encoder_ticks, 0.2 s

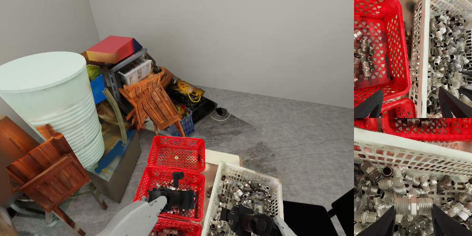R joints 17 -19 10 106 46 -18 54, 428 -171 160, 42 34 -84, 90 -29 33, 42. L joints 10 32 -44 -101 80 40 -24, 487 4 216, 35 -58 -74, -27 -82 51, 64. Torso joints -265. Base. Camera 157 61 968, 75 -1 -66, -1 -100 0
2243,1828,2159,3255,2577,1841,2661,42,2165,2415,1552,901,2957,2508,1779,64,-265,0,0,2048

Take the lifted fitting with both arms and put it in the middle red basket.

2239,1823,2156,3256,2542,1905,2660,37,2177,2440,1550,917,2943,2483,1884,58,-265,0,0,2048
